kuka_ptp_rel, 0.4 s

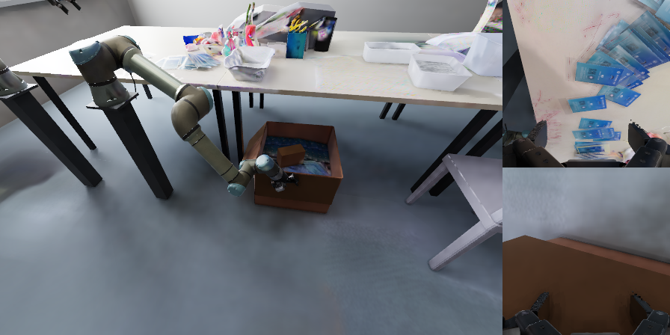R joints -14 25 22 -163 -67 -108, 22 -1186 -474, 27 -48 -83, -10 85 -52, 87. L joints 63 -100 119 -128 -121 56, 416 93 274, 3 -57 -82, 100 6 0, 87. Camera -739 -1131 450, 68 15 -72, 20 -98 -2

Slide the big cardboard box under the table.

R: PTP_REL {A1 -0.14, A2 -0.15, A3 0.36, A4 -0.28, A5 -0.48, A6 0.23}
R: GRIP(87.6)
L: GRIP(87.3)
